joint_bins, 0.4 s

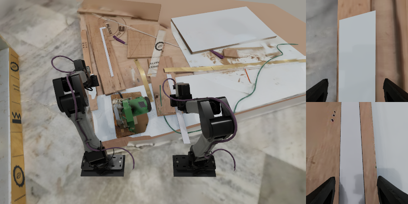R joints 11 96 36 10 2 2, 372 -163 40, 64 9 -76, 14 -99 0, 52. L joints 18 123 80 -20 0 0, 474 380 28, 44 14 -89, 30 -95 0, 66. Camera -150 -4 903, 49 -2 -87, 0 -100 2

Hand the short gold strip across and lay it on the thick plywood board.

135 84 152 62 133 133 149 107 111 138 96 119 109 189
